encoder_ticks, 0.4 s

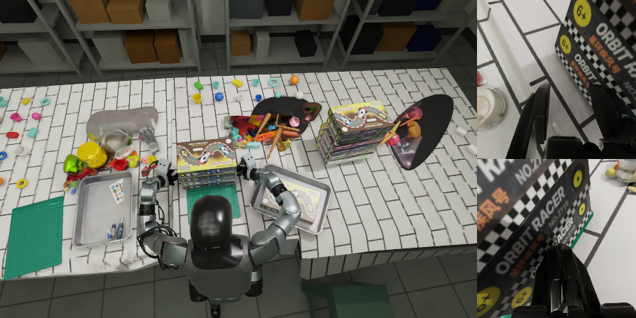R joints -67 -48 52 25 79 24 28, 391 -54 32, 49 75 -44, 65 -65 -39, 0. L joints -43 50 5 4 -33 66 -35, 372 205 36, 66 -45 -61, -44 -88 18, 39. Camera -146 -48 1065, 49 -2 -87, -3 -100 1
1283,1498,2644,2330,2952,2317,2366,0,1558,2620,2106,2088,1671,2801,1651,39

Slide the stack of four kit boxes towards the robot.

1292,1517,2639,2301,2962,2292,2388,0,1573,2595,2112,2073,1647,2774,1625,41
